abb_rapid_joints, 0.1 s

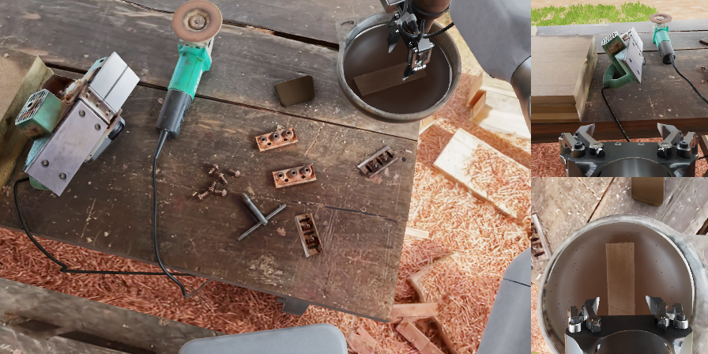R joints -133 -62 75 42 36 9 -76, 662 -341 95, 4 0 -100, 97 22 4, 67. L joints 137 -50 -110 -123 -55 31 47, 299 451 154, 75 -29 -59, -37 -93 -2, 88. Camera 130 -6 885, 37 -4 -93, -12 -99 0
T_ROB_R: MoveAbsJ [-133.1,-62.0,74.6,42.1,35.5,9.1,-76.2], vmax, fine, tool0;
T_ROB_R: g_MoveTo 67.3;
T_ROB_L: MoveAbsJ [137.1,-50.3,-109.8,-122.9,-54.6,30.7,47.0], vmax, fine, tool0;
T_ROB_L: g_MoveTo 87.8;

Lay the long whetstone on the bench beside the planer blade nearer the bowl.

T_ROB_R: MoveAbsJ [-134.4,-62.8,74.7,39.9,36.3,10.6,-76.8], vmax, fine, tool0;
T_ROB_R: g_MoveTo 65.8;
